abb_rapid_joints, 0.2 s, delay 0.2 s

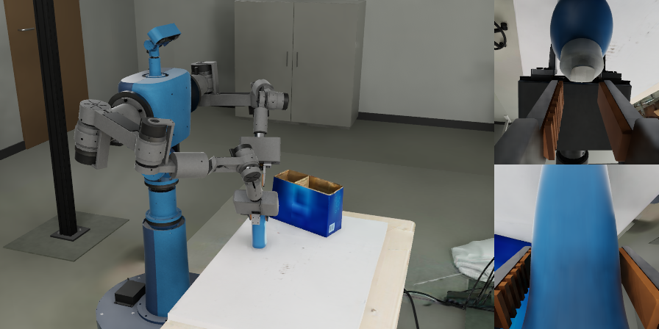R joints -13 70 -68 -63 -60 -66, 405 -86 108, -13 63 -77, -98 -20 0, 47. L joints -4 90 -63 79 -58 12, 395 -57 221, 16 -54 -83, 96 28 1, 21. Camera 943 -1677 908, -32 88 -34, 94 34 0
T_ROB_R: MoveAbsJ [-13.2,70.0,-67.5,-63.4,-60.2,-66.2], vmax, fine, tool0;
T_ROB_R: g_MoveTo 47.5;
T_ROB_L: MoveAbsJ [-4.4,90.3,-62.6,79.4,-58.5,12.2], vmax, fine, tool0;
T_ROB_L: g_MoveTo 21.4;

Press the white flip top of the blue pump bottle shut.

T_ROB_R: MoveAbsJ [-13.5,69.8,-67.9,-63.7,-60.0,-66.1], vmax, fine, tool0;
T_ROB_R: g_MoveTo 37.0;
T_ROB_L: MoveAbsJ [-4.4,87.8,-65.5,79.8,-59.4,11.6], vmax, fine, tool0;
T_ROB_L: g_MoveTo 68.0;
